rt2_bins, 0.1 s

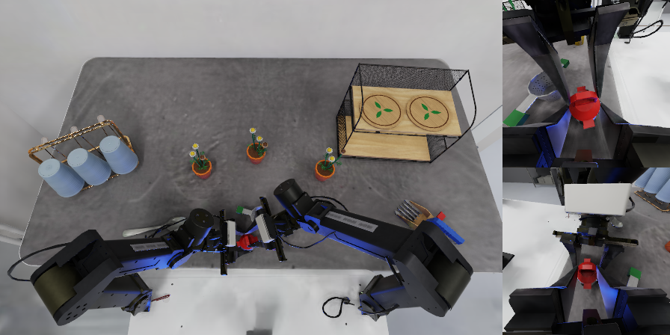R 152 13 65, -25 77 -59, 96 28 -5, 31. L 149 23 25, 7 -83 -56, -100 -7 -2, 44. Camera -7 2 887, 41 1 -91, 1 -100 -1

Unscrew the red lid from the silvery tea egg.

0 128 128 128 128 128 139 255 128 128 128 128 128 128 255
